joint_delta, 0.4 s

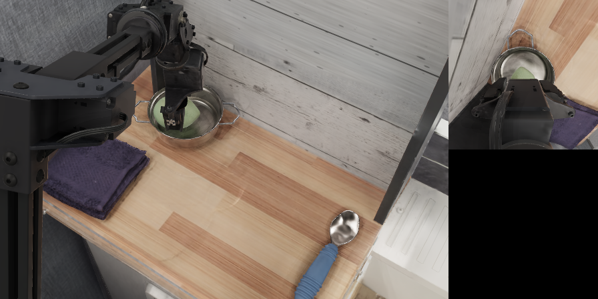R joints 21 34 -5 1 59 81, 387 143 40, 4 2 -100, -88 -47 -4, 55. Camera 21 -169 611, 48 32 -81, 55 -84 0

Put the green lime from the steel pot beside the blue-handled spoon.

R503518503499486504458
